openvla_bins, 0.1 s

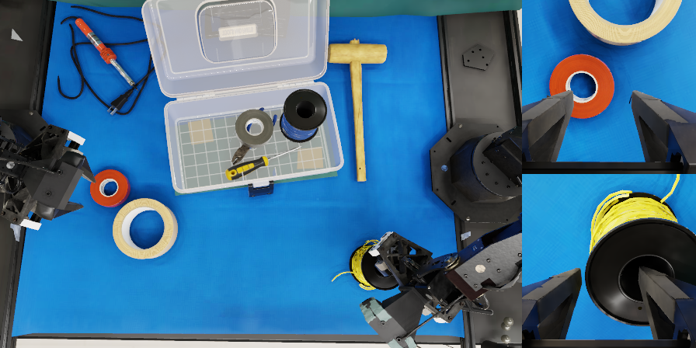R 236 179 700, -11 25 96, -69 -72 11, 40. L -299 29 663, 34 33 88, -38 91 -19, 40. Camera 793, 5 -20 -98

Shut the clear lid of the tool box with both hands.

130 124 118 127 126 131 171 128 128 128 128 128 128 170
